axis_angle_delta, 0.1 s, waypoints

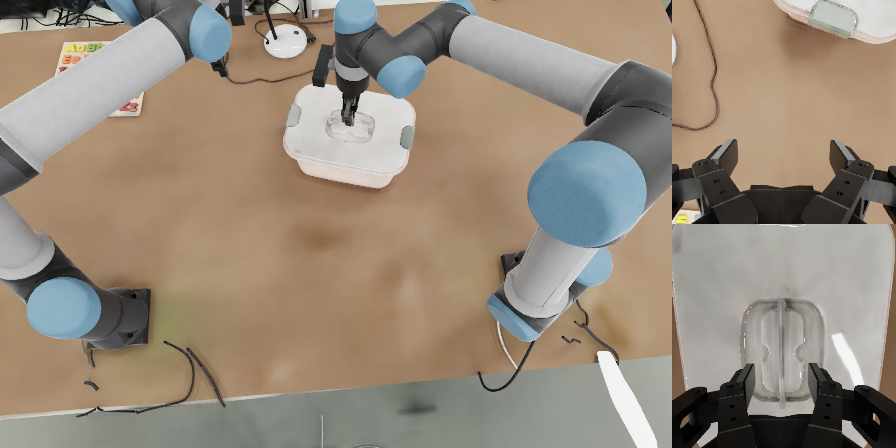R 417 -98 208, 0 -1 -100, 95 -31 0, 45. L 535 190 291, 0 0 -100, -100 -1 0, 78. Camera -154 -15 1024, 33 -2 -94, -9 -100 -1

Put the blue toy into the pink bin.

right position: 0.1 0.0 1.8; rotation: 0.85 -0.52 0.08 0.7; gripper: 4.5
left position: 0.0 0.0 0.0; rotation: -0.35 -0.23 0.91 0.4; gripper: 7.8
